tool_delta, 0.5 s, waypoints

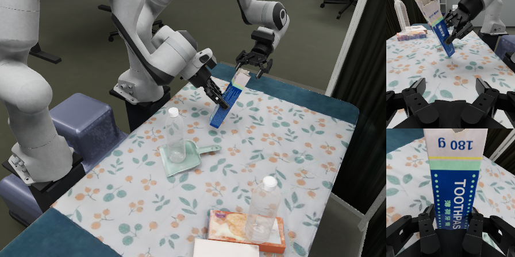R 110 687 907, 68 70 -20, -1 -27 -96, 51. L 218 694 1111, -53 37 -77, -83 -1 56, 85. Camera 806, 0 67 74, 100 0 0

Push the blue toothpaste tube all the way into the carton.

R482499492512539523499 L500500500501500501501
